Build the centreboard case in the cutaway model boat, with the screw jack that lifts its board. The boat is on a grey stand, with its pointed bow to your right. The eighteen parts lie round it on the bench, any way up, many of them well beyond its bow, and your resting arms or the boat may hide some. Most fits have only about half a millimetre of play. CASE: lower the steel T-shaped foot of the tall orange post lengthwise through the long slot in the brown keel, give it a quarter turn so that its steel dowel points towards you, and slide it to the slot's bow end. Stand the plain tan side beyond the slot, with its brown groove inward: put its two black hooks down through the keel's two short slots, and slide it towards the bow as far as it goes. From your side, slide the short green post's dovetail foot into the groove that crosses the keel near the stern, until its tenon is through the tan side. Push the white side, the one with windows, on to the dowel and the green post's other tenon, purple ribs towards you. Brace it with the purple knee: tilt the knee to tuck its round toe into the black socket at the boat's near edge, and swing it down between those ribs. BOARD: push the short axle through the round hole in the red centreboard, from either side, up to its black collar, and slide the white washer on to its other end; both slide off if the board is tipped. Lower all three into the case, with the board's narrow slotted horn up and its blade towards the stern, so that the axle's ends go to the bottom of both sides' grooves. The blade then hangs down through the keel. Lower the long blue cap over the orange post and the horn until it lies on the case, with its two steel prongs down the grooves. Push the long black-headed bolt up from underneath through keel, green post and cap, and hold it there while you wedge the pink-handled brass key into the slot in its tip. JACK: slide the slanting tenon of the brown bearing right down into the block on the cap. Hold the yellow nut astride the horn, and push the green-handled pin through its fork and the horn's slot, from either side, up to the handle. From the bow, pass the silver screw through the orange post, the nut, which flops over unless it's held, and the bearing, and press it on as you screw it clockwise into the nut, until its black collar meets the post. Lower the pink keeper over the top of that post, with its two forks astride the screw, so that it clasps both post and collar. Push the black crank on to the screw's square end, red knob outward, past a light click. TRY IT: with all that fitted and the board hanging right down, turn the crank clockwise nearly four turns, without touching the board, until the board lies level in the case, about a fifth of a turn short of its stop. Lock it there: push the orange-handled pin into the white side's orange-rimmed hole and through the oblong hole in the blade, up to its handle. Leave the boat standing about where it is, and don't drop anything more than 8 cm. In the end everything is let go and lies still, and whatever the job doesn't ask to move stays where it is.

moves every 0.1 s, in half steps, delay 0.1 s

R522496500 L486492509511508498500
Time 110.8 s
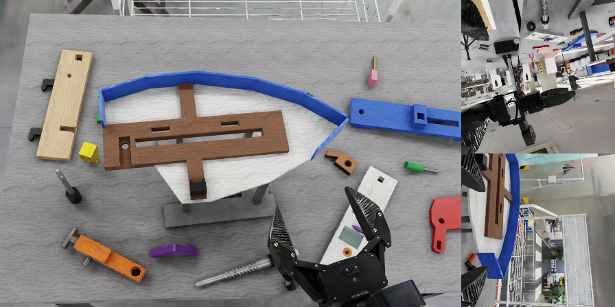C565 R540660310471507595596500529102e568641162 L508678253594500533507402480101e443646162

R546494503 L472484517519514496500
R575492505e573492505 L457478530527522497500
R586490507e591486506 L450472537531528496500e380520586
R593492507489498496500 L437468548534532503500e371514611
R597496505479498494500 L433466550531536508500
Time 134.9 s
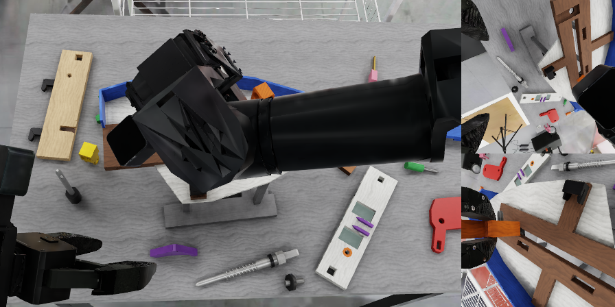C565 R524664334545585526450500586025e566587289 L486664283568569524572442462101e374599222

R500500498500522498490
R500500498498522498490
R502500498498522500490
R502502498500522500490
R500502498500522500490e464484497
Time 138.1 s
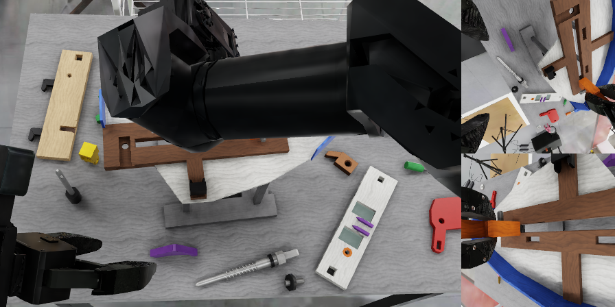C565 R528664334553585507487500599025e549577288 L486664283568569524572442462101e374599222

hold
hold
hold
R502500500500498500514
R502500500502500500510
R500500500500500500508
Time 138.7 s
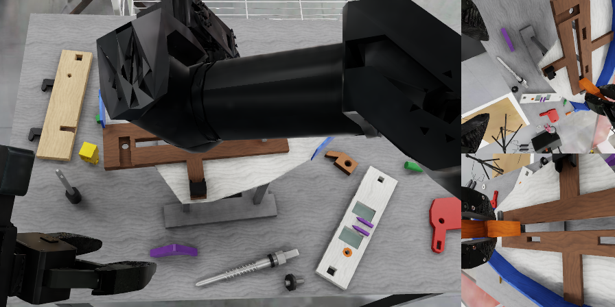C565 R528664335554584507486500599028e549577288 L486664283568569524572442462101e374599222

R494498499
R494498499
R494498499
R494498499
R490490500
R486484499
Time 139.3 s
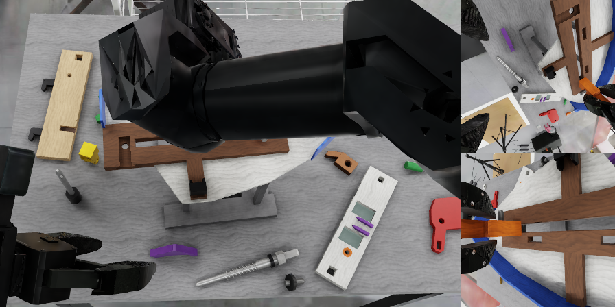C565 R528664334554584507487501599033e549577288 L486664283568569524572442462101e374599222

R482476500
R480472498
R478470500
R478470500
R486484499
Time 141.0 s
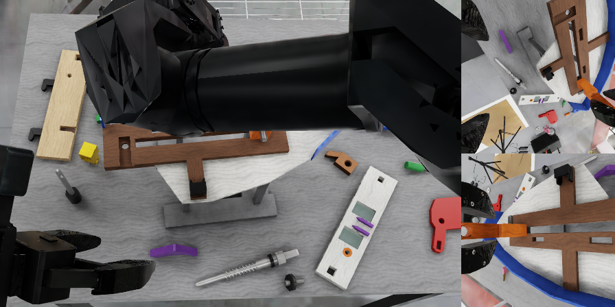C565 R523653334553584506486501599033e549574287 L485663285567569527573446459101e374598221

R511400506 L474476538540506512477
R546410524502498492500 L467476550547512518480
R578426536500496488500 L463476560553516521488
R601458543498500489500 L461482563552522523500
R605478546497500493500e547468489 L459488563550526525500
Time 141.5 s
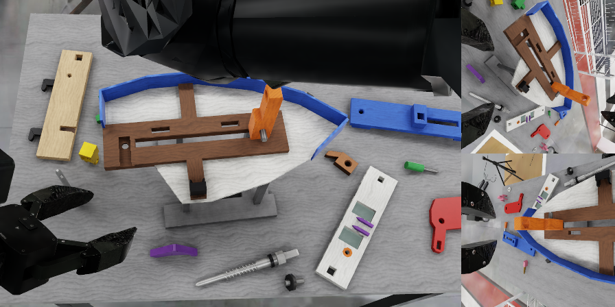C565 R534632339557582507484502599033e554559284 L477658298561562549573479435078e372593216

R609508547e548482494 L453496568548528526500
R607518546 L454502566543530527500
R600546539500502502500 L457510563539532528500
R590564537499502506500 L459512561539534530500
R576578530499502506500 L459516559536536532500
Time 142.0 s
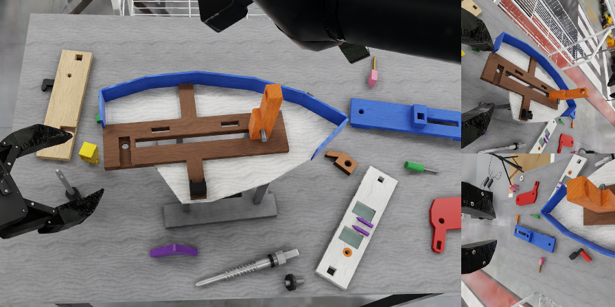C565 R559637350558581507484502599033e568558284 L467657314562555555550526418078e372594216

R566584526501504506500 L459520559534536533500
R546580515501502506500 L459522559532536535500
R536570512503502505500 L462524558530538535500
R515538505 L462528558529538537500
R506512499 L462532556527538538500
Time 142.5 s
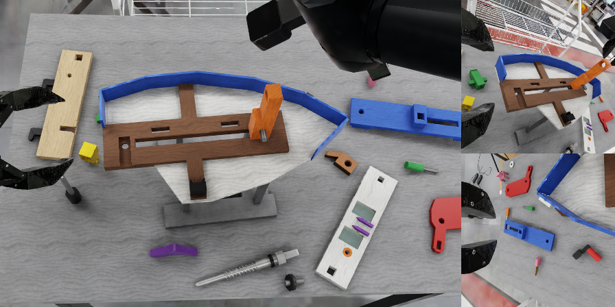C565 R572656356554584508485500599033e577569286 L458662328564559549506561421078e375601223

L465534552525538540500e525544548
L465534552525536540500e530540551
L465536552524536542500
L465536550522536543500
L470540547522536543500
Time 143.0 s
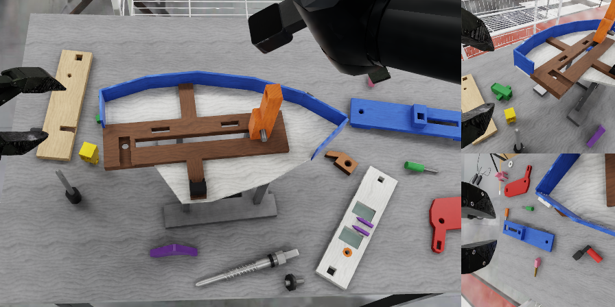C565 R572657356554584508486500599033e577569286 L450672340556572542455569443078e382609236

L470544545521534545500
L473546541519534547500
L476546540519534549500
L476550538519532549500
L479554534516530550500
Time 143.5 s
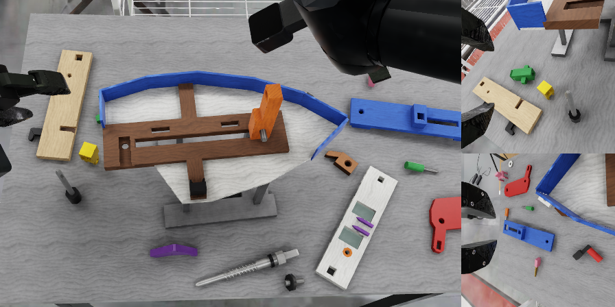C565 R573656356554584508486500599033e577569286 L443685350535584541415547475078e390610250

L482558529516530550500
L486558528516530550500
L487562526515524546500
L492562527513520537500
L495558524506512522500
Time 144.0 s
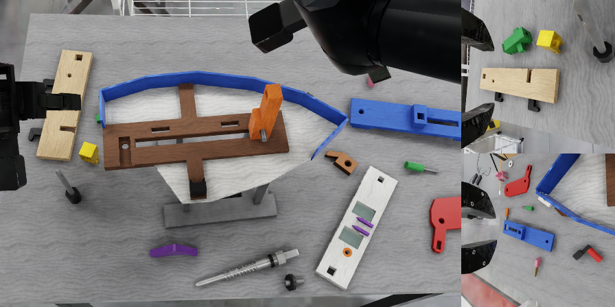C565 R573656356554584508486500599033e577569286 L438701358508587549400508503078e399612259

L499550524502504509500
L496524518
L497506504
hold
hold
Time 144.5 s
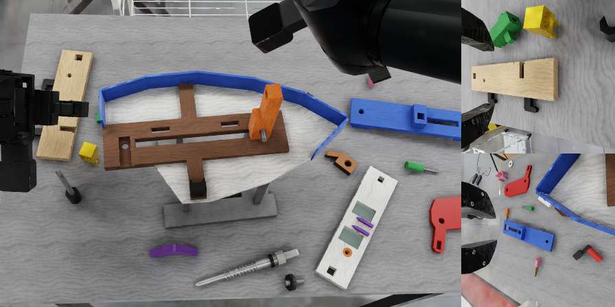C565 R573656356554584508486500599033e577569286 L438709362504586550400501506078e405615262

hold
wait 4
L498516508
L497532516
L498542520
L498544522
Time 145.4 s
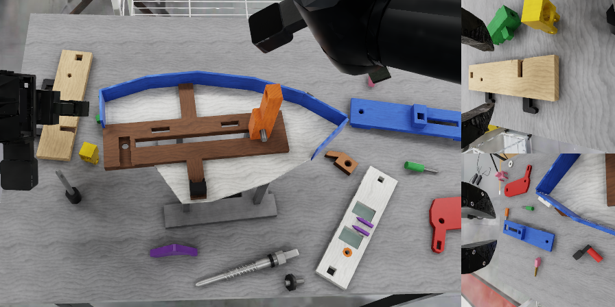C565 R573656356554584508486500599033e577569286 L438712364504586550400501506078e408616264

L498534518
L499524514
L500512508
L499502504
L500498502502500500460
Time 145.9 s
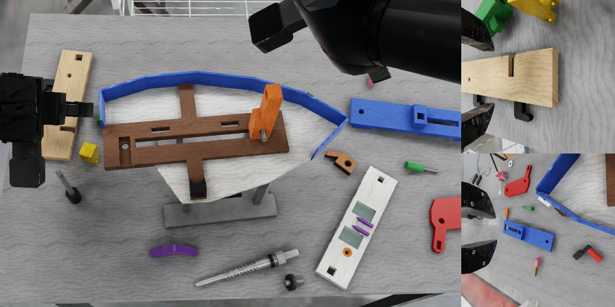C565 R573656356554584508486500599033e577569286 L438719367504587550400501506078e415618267

L500498502502500500460
L500500500500500500460
L498502500500500500460
L498502500500500500460
L500500500500500502460
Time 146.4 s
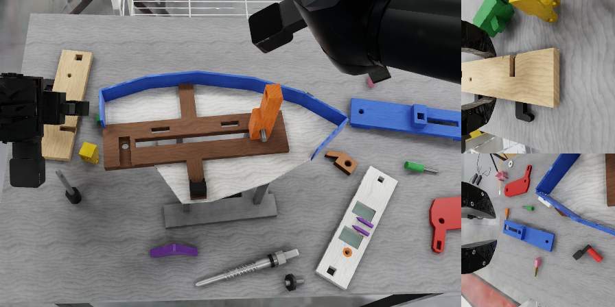C565 R573656356554584508486500599033e577569286 L438719367504586551400501506059e414618267

L500490500
L500480500
L500462502
L501446506
L502442509
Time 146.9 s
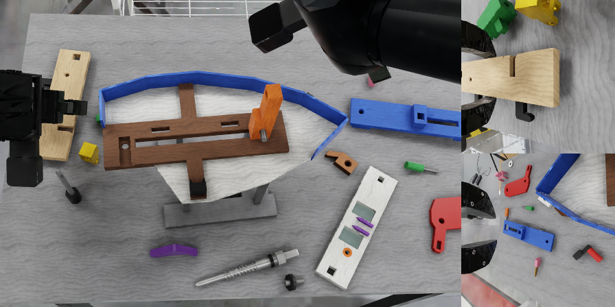C565 R573656356554584508486500599033e577569286 L437715366502587550400499506059e412617266

L505444507
L503466507
L503484507
L502496502
L502496502
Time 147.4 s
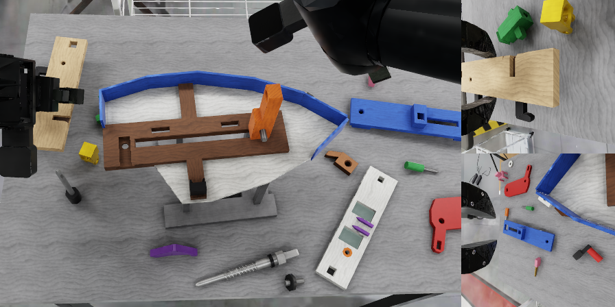C565 R573656356554584508486500599033e578569286 L438707367503586550400500506059e407613265

L501496504
L501496504
L502496502
L502496502
L502496502
L501496504
L501496504
L502496502
L502496502
L502496502
L501496504
L501496504
R491494494496496507500 L493482494504504493490
R484488489493490515500 L489470483504510489490
R475480483489484522500 L475452470507514485490
R468478475489480526500 L482440460508520481490
R463472472489476533500 L480426447506524479490
R460470467490476537500 L486416438504526478490
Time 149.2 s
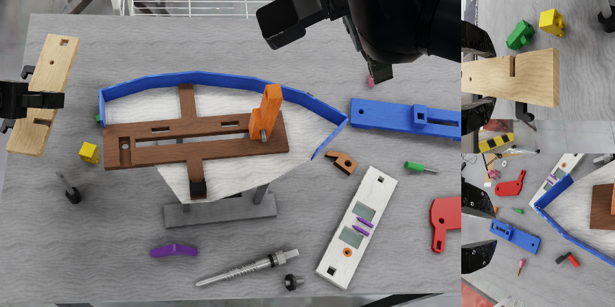C565 R567653351537593506473504596033e588566281 L434697359521583552403512519059e394608255

R460468467492478537500 L497408436504526482490
R459468469494478538500 L507406434501524486490
R459468469498478538500 L522408433496522489490
R460468467502480539500 L527408436496520491490
R458468467505482538500 L539408441495516493490
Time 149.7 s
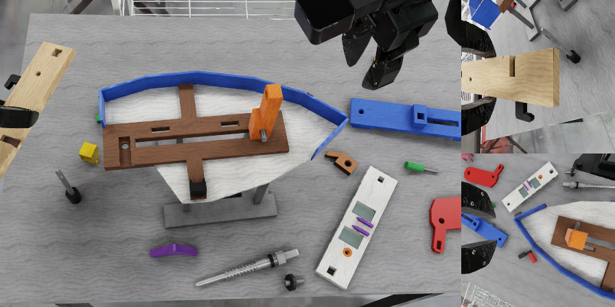C565 R558645343502600506455496589033e605565271 L435676340542579544411526538059e381597242

R458466467505484538500 L543412439493514494490
R458466465509484537500 L555412442491510496490
R460466465511486537500e553536452 L554416444490506500490
R457466463513486535500e549538451 L564416448490504500490
R457468463515486536500 L567420450490502500490
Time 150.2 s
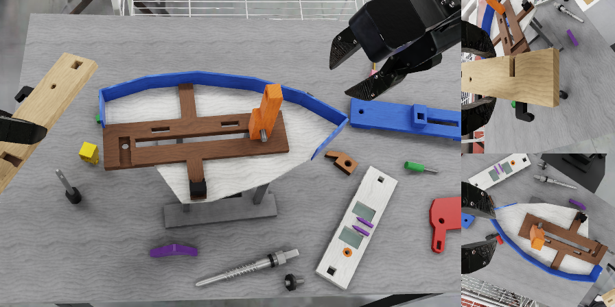C565 R547636335468594512449472581033e620571259 L447655324548582532416533543059e378589239

R453466458518486534500 L577424454490498500490
R455466458518488534500 L581428455489496502490
R452464455522488533500 L584432458487494502490e518490532
R452462455524488531500 L588434461488490500490e519490535
R447458448529484528500 L592436468490488498490
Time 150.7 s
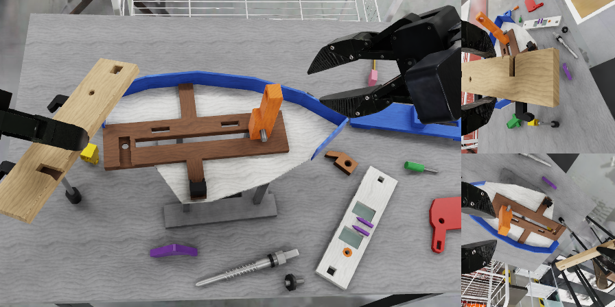C565 R536626326439575524455442568033e630579245 L466637312545586525413536533059e382585245

R445456448531484527500 L594438468490486500490
R439450441536480526500 L597442473490484500490
R432446435540476523500 L599444477492482498490
R425464448534476515500 L589450483492482498490
R424484464525480509500 L582456488495484497490e545496550
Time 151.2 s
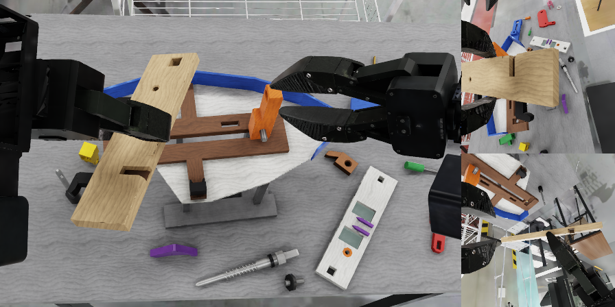C565 R520613314419549532463415537033e634584234 L490622306542588524409539515059e389580255

R435506487512488502500 L566466495496488497490e541502541
R449522502 L557472493497492495490
R473518505 L529484498
R492510498e498510508 L511492498
R500504500e500512500
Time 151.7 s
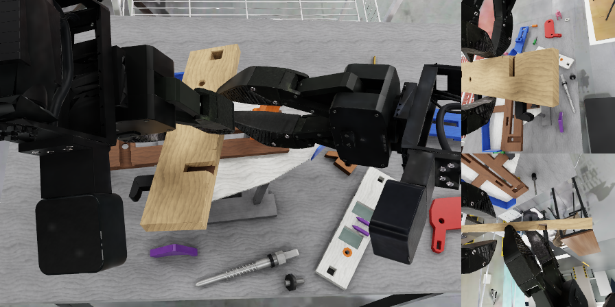C565 R508613312416545530462411527033e632582241 L502616305541588525409541505059e397579263

hold
hold
hold
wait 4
R487508503
R476514507
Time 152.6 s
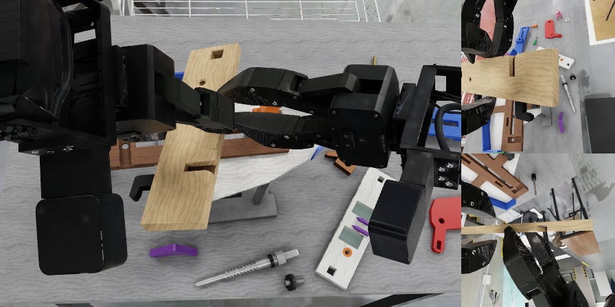C565 R508614312416545530462411527033e631583242 L503616305541588525409541505059e397579263

R479512502
R485510503
R483510505
R483512503
R485510503
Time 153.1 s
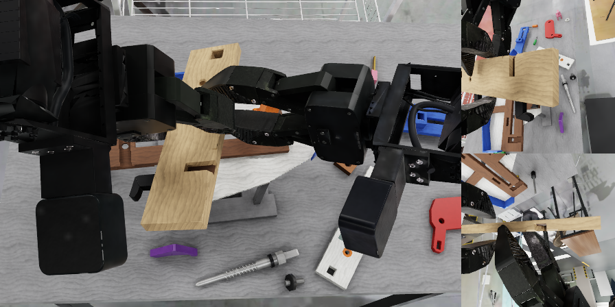C565 R503616314416545530462411527033e629583246 L503616305541588525409541505059e397579263

R489508502
R489508502
R489508504
R487508502
R494506501
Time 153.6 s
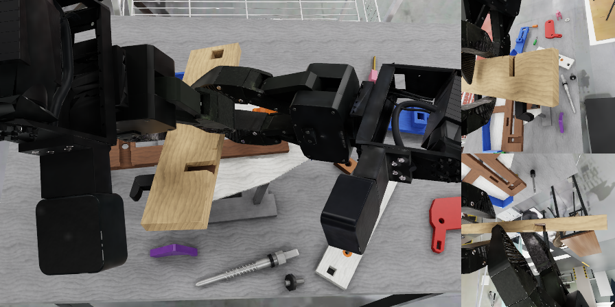C565 R500618315416545530462411527033e628583249 L503616305541588525409541505059e397579263

R496504499
R498502500500498500467
R498502500500498500467
R498502498498498500476
R499502496498500500488
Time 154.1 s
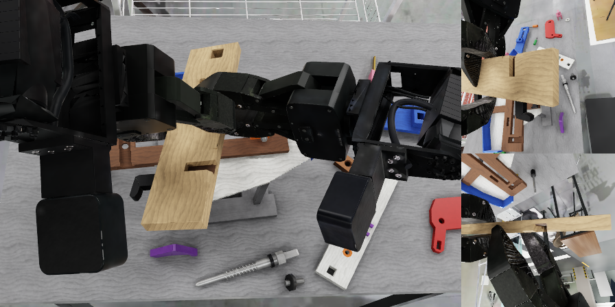C565 R500618315416545530462411527013e628583250 L503616305541588525409541505059e397579263

R499502496500500500488
R497502495500498500488
R496502497
R498502498
R499502496
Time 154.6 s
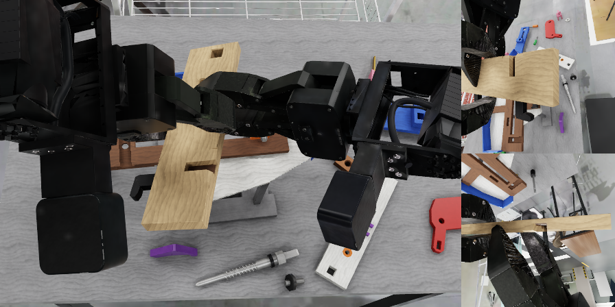C565 R500618315416545530462411527013e627583250 L503616305541588525409541505059e397579263

R497502495
R497502495
R499502496
R499502496
R497502495
R497502495
R499502496
R499502496
R497502495
R497502495
R499502496 L500500500500500500514
R499502496 L500500500500500500514
R499502496 L500500500500500500512
R496500497 L498500502500498500507
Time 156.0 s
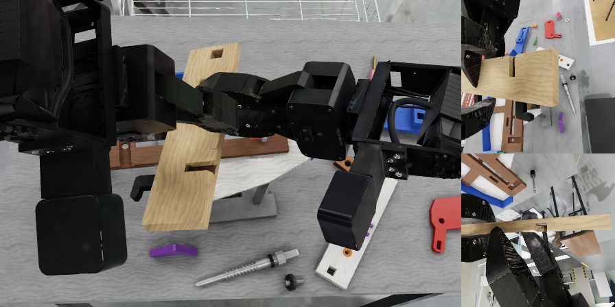C565 R500618315416545530462412527013e627583250 L503616305541588525409541505067e397579263

R496500497
hold
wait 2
L494492499
L491482496
L487470493
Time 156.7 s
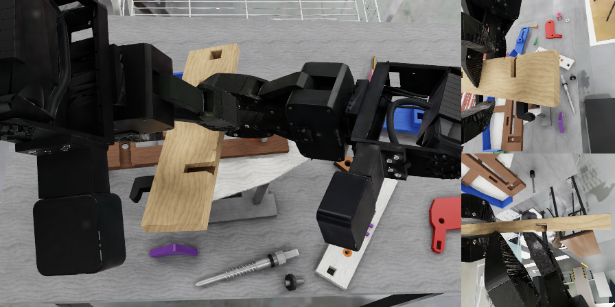C565 R500618315416545529462412527013e627583250 L502615304541588525409542505071e396579263

L484462491
L482460490
L481462492
L489480496
L496494501
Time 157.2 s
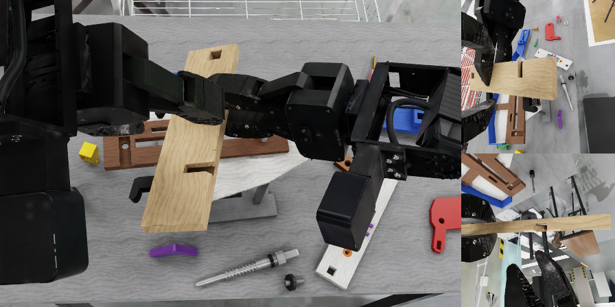C565 R500618315416545529462412527013e627583250 L498606302541588525409541505071e394575260

hold
hold
R500490510510496500490
R498480522522492500490
R498470540535488501490
R496462548541484500490
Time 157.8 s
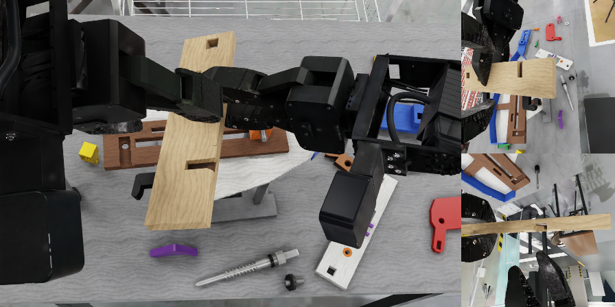C565 R499616317414542530461409515013e626582252 L498606302541587525409542505071e394575260

R497458556547478499490
R493456562551472498490
R495462566552470496490
R495466566550470496490e454492556
R493474562547466491490e445490560 L489522506497490493500
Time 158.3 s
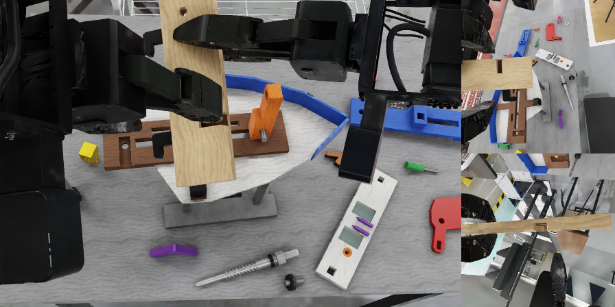C565 R496606329407530522463414464013e618579262 L498606302541587525409541505071e393576259

R492480560545464491490 L475546511495478483500
R492484560543464488490 L463572513493468476500
R491492555542464484490 L458584514490464471500
R488500549541462480490 L454594515488460469500
R489510545537462477490 L450600516486456467500
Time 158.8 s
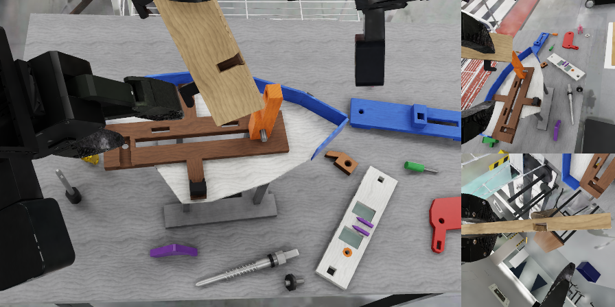C565 R492604341407536499478441422013e600573277 L490620307551579533421559480071e382584246

R488524538534464472490 L448602514486456467500
R489532533532466472490 L448602514486456467500
R489542524531468470490 L451602512486458467500e480528429
R492550519529472469490 L451604512486458467500e487526442
R492558511525474468490 L450602514486456467500
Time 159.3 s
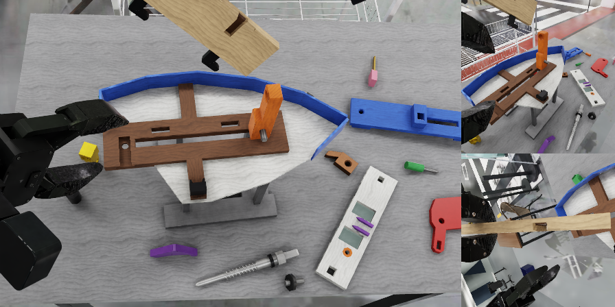C565 R488612347423561484497470405013e578566285 L477644313558565549458575449071e374592225

R493564505523478466490 L448602516486456467500
R493574496521480466490 L446604515486456467500
R494580489521482466490 L443604517486454467500
R496594481519486465490 L448600516486456469500
R495598474519488465490e478514506 L454596515486460469500
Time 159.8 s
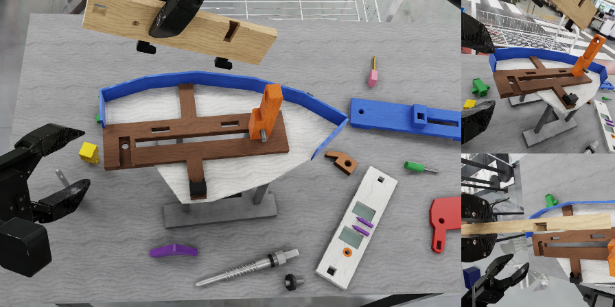C565 R487631346449585486509489401013e566564286 L463667319553553566507575434071e373597219

R499602467517490467490e480520506 L463580513489468473500
R492602462514492472490 L465570511492472480500
R496588460508494479490 L483536505496484489500
R504576462505498487490 L498514500
R506554471504500493490 L504498501
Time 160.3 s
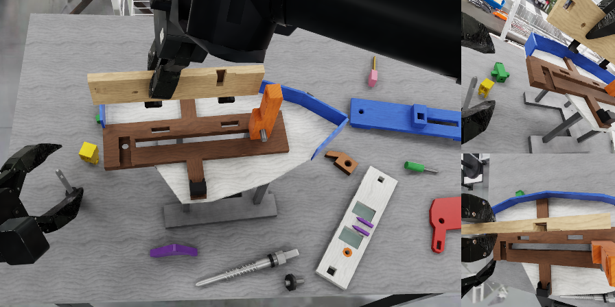C565 R486655338472596495514499401013e561568287 L455683322546549574535567434071e375604220

R506540473 L502498500
R504518489e513518505 L502498502
R502506498e509514504
hold
hold
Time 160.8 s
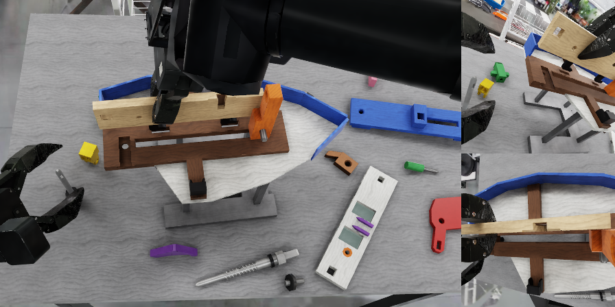C565 R487662334474597496514499401013e563571288 L455683322546549574536567435071e375604220

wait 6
R504498503
R505498503
R504502499
R503508495
R501512494
